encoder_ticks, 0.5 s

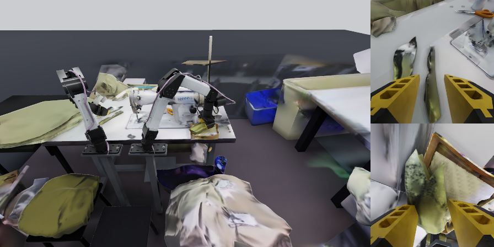R joints -67 116 86 -61 -4 -5, 155 -471 55, 6 4 -100, -88 -47 -7, 50. L joints 36 95 48 -29 48 68, 312 203 68, 56 -51 -65, -64 -76 5, 44. Camera -680 -323 712, 79 -2 -61, -2 -100 0
1283,3367,3028,1357,2003,1990,50,2453,3131,2591,1716,2594,2826,44

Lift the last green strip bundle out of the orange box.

1283,3372,3008,1372,2002,1990,49,2469,3087,2616,1649,2600,2862,44
